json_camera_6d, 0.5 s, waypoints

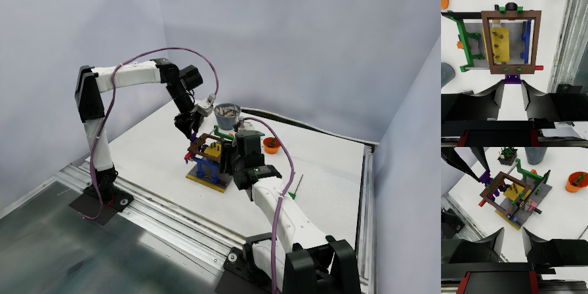R 26 52 757, -27 -23 94, 96 3 28, 44. L -104 -56 870, 45 82 36, -47 56 -68, 42. Camera 692, -1 -77 -63
{"right": {"position": [0.026, 0.052, 0.757], "rotation": [0.093, -0.974, -0.208, 0.958, 0.031, 0.285], "gripper": 0.044}, "left": {"position": [-0.104, -0.056, 0.870], "rotation": [0.756, -0.137, -0.640, -0.475, 0.558, -0.680], "gripper": 0.042}}

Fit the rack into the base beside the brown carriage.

{"right": {"position": [0.026, 0.053, 0.756], "rotation": [0.095, -0.972, -0.213, 0.958, 0.031, 0.285], "gripper": 0.044}, "left": {"position": [-0.098, -0.055, 0.867], "rotation": [0.759, -0.139, -0.636, -0.468, 0.562, -0.681], "gripper": 0.000}}
